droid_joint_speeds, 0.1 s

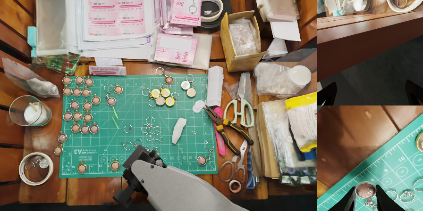R joints -45 -58 80 109 32 -6 71, 424 -215 29, 1 0 -100, 65 76 1, 26. L joints -38 18 -1 -138 -78 13 45, 365 232 146, 79 -3 -62, -62 2 -79, 89. Camera 442 -233 744, 21 -2 -98, -2 -100 2

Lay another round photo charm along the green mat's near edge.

[0.10, 0.04, -0.09, -0.01, 0.06, 0.00, 0.03, 0.79, 0.00, 0.00, 0.00, 0.00, 0.00, 0.00, 0.00, 0.01]
